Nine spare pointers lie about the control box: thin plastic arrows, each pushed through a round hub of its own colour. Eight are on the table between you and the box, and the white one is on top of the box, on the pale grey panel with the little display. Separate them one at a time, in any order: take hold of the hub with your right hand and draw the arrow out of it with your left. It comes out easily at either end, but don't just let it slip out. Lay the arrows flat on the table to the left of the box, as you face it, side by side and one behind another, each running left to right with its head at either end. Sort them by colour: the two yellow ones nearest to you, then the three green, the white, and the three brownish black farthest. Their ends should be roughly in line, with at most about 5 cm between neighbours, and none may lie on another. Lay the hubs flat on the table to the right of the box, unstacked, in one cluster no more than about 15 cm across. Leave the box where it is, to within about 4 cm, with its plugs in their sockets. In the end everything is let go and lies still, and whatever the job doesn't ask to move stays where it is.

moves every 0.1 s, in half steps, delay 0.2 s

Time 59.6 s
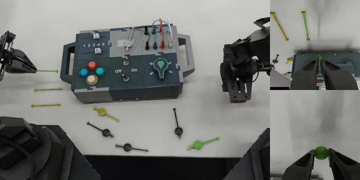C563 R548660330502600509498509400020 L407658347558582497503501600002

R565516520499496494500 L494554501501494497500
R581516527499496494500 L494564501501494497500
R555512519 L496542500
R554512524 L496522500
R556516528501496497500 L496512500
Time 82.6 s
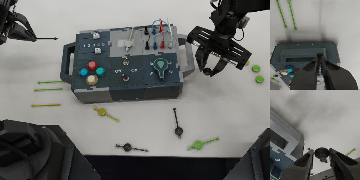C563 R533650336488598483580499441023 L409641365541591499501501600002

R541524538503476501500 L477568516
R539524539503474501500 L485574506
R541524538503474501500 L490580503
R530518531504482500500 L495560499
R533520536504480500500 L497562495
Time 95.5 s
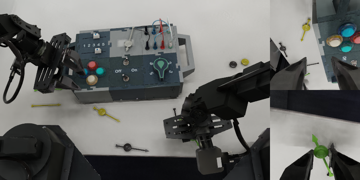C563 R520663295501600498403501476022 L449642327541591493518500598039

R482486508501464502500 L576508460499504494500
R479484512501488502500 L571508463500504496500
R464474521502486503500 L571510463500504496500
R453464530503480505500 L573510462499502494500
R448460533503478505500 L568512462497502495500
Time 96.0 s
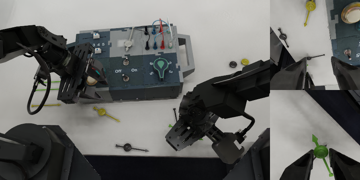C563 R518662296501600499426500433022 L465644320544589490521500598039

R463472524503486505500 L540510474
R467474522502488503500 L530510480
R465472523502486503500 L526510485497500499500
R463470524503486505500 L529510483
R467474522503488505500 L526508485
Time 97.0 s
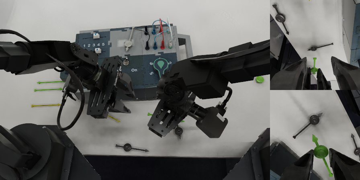C563 R506653304497600501442499419022 L481647312547588489524500597039

R481488511501494502500 L512502497499500498500
R481488511501494502500 L514502496
R484488512501496502500 L513500499
R486490508 L509500499
R490492506 L505498501
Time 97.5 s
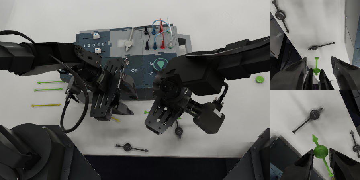C563 R504651306497600501444499417022 L483647311547587488524500597039

R491494505 L504498502
R491494505
R491494505
R491494505
R495496503
hold
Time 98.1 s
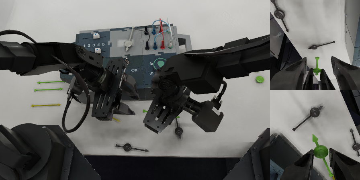C563 R503651306496600501445499417022 L484647311547587488524500597039

hold
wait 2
L508506498500500500495
L513512495500500500495
L532518491500500500494
L544522488502500499494
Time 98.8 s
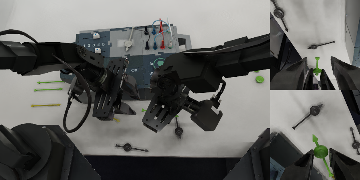C563 R502650306496600501445499417022 L485648311547587488524500597036

L543516486502500499494
L533508490500500500494
L519502496500500500494
L507500500500498500494
L501500502500498500494
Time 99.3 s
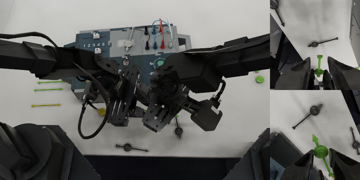C563 R502650306496600501445499417022 L492651308548587488524500597026

L501498502500498500494
L500500500500498500494
L500500500500500500494
L499500498500500500494
L499500498500500500494
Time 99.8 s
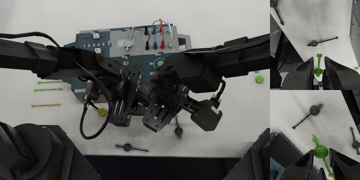C563 R502650306496600501445499417022 L493651309548587489524500597016

L498500501500500500495
L499500498500500500495
L498500501500500500495
hold
hold
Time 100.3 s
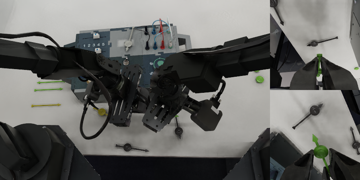C563 R502650306496600501445499417022 L493651309548587489524500597003

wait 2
L488500503500500500507
L475500505
L455504510
L443504513
L434504514
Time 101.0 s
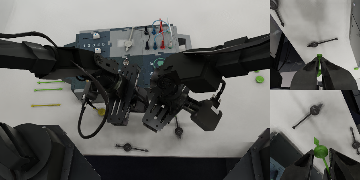C563 R502650307496600501445499417022 L492651309548587489524500597002

L430504516
R509500504 L424500521499496503500
R515498510 L420498526499494503500
R522496513 L420494529499494503500
R517496506 L446496518
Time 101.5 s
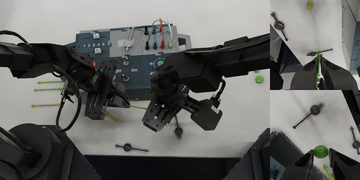C563 R502650307496600502445499416022 L479651313548587489523500597002

R529494513500508500500 L448494519499496503500
R542492520500516500500 L442494523499498503500
R553492527499522498500 L428490535499494503500
R543494521499518498500 L445490532501494502500
R544494520499520498500 L445488532501494502500
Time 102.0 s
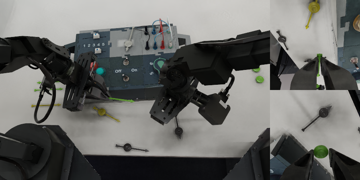C563 R508649311496600502441499420022 L463650320547588491518501598002

R550492522499524498500 L440486536
R556490528499528498500 L428486543501494502500
R544494520499522498500 L445490532
R544496520499522498500 L447492531499496503500
R551496523499524498500 L440490536499496503500
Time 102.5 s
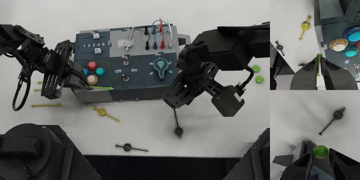C563 R517647317496600502428499431022 L450647327546589494514500599002

R558494528498528497500 L427488541499494503500
R546498519498522497500 L442490532
R545502518497522499500 L444492531499496503500
R550506522497524499500 L438490537501494502500
R557508527499528498500 L428488543501494502500
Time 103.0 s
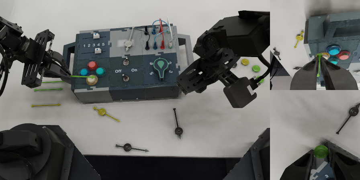C563 R526646323498600502417499444022 L438644334545589495510501600002

R543508519499522498500 L442490532
R541512518499522498500 L444490531499496503500
R544518520497524499500 L438488537499494503500
R555524523496528498500 L425486542502492503500
R542520517497522499500 L442490532501494502500
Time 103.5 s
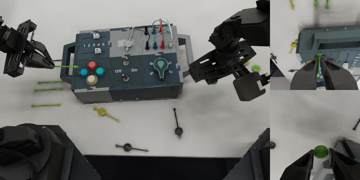C563 R536647329498600502408499460022 L425642342544590497506501600002

R542526517497524499500 L442498532501496502500
R549534520496528498500 L435504536499496503500
R554536521496530498500 L430506539499494503500
R556538525497532499500 L440528533
R558542528497536499500 L449550528502496503500
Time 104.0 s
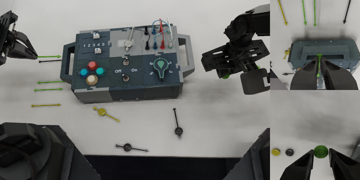C563 R546652335499600501402499479022 L412641349543590499501501600002

R551536523497532499500 L461552521
R545534525497528499500 L476560514
R541534527499526498500 L486572508
R541534527500528500500 L491578505
R532526518500522500500 L493560500
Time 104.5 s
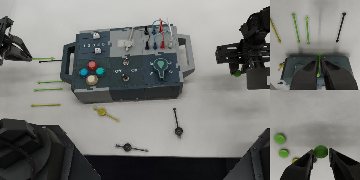C563 R557660341500600499400500502022 L404652354542591499499501600002

R525528515500518500500 L498552497
R520532511500516500500 L499548494
R518532510500514500500 L499546494
R515526510500512500500 L500538496
R511520507500510500500 L499530494
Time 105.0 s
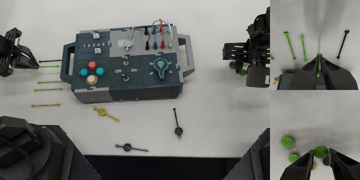C563 R563667344500600499401500517022 L403665355541591500499500600002

R510516506500508500500 L500524496
R506510503 L500514496
R504510502 L499512494
R502512499 L500514496
R502514499 L500514496
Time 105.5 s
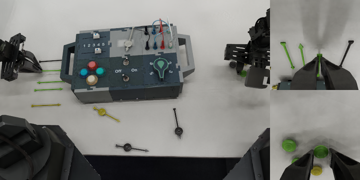C563 R565672346500600499403500522022 L403671355541591500499501600002

R502514499 L500514496
R502514499 L499514494
R500510500 L500510496
L498504497
hold
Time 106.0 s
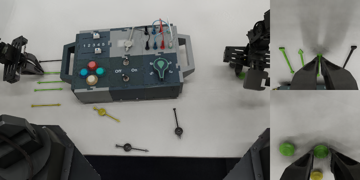C563 R565674346500600499403500522022 L404674354541591500499501600002

L498500497
L498500497
L498500497
L498500497
hold
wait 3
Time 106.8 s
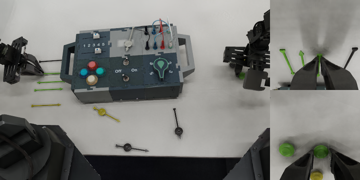C563 R565675346500600499403500523022 L403674354541591500499501600002

hold
R501498497500502500514 L500498500500500500514
R502496499500502500512 L499496503500500500513
R502484499500502500506 L498484501500500500508
R502472499 L499476503
R486458488500502500507 L510450497501500502525
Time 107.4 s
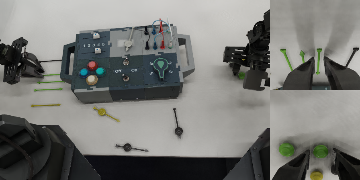C563 R565675346500600499403500523034 L404674354542591499499501600014

R469450474500502500507 L522430490501500502525
R450458458 L539426479500506500514
R438472446 L550432475500508500500
R433480437 L557438471500510500500
R456486456 L538460482500506500500
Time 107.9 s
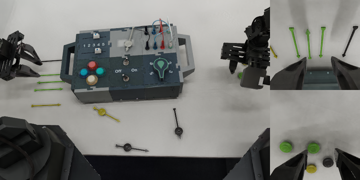C563 R560667342500600499403500525040 L407663351542591500500501600039

R457490455 L540464481500506500500
R452492450 L547460473498506501500
R437490440 L556452469498508501500
R454492453 L543466479500508500500
R456492454 L546472475500508500500
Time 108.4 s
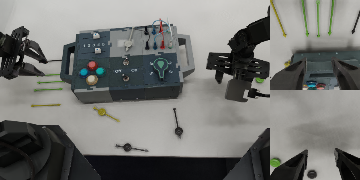C563 R548664333500600499403500525040 L416653346541591498504500600039

R452492450 L553470469497506499500
R438490439 L565466464497508499500
R456494454 L548478474498506501500
R459494454499496498500 L549484473500506500500
R453492449 L557486466499506498500
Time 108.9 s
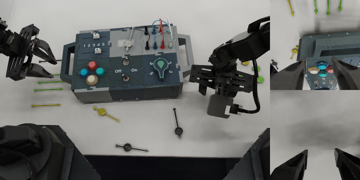C563 R537662324499600499403500525040 L426646340541591496509500600039

R442490437 L568486462499508498500
R459492454 L549492473498508501500
R458492457 L546494475498506501500
R450490458 L543496475
R445492454 L547498473497506499500
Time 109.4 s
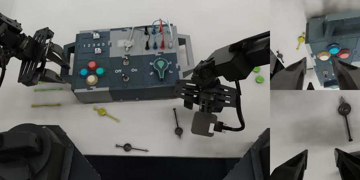C563 R527661313500600499403501524040 L438643333541591495514500599039

R454494462 L539498479497506499500
R465500467 L529500485
R470506473 L521500488
R474508476 L516502491
R478506478 L512502493
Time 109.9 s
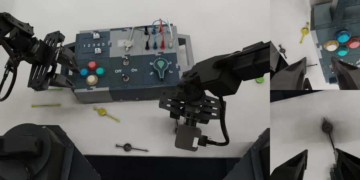C563 R517660306500600499403500524040 L445642329541591493517500599039

R481504483 L513502495
R486504488 L511502496
R490508492 L507502496
R496512493 L504502495
R494514494 L505502497
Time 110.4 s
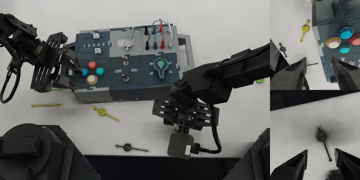C563 R514661303501600499403501523040 L447641328541591493517500599039

R496514493 L503504498
R497512495 L503504498
R499506494
R499502494
R499502494
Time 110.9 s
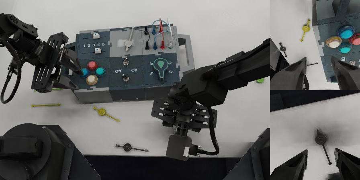C563 R513664302500600499403501523040 L447642328541591493517500599039

R499502494
R499500494
hold
hold
hold
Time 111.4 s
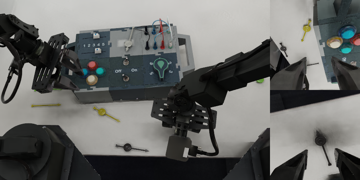C563 R513664302500600499403501523040 L447642327541591492517501599039

hold
R500510500
R500520500
R501536502
R502548503
R504544500
R504534500
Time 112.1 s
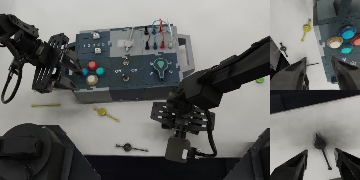C563 R513667302500600499403500523040 L447642327541591492517501599039

R504524500
R507518500
R507514500
R505510501
R507506500500502500495
